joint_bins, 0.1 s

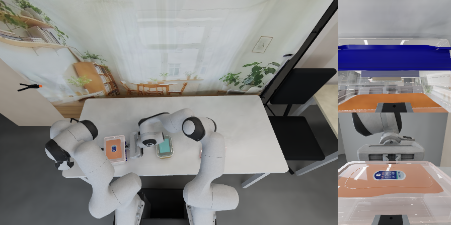R joints -5 57 52 -117 95 153 -121, 355 286 78, -16 94 -31, 99 16 -2, 0. L joints 37 38 20 -121 -51 83 34, 326 451 89, 20 -94 -29, 98 21 0, 0. Camera -148 -40 1255, 57 2 -82, 2 -100 -1

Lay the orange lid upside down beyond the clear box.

127 128 127 132 121 123 145 0 127 131 126 135 124 123 113 0
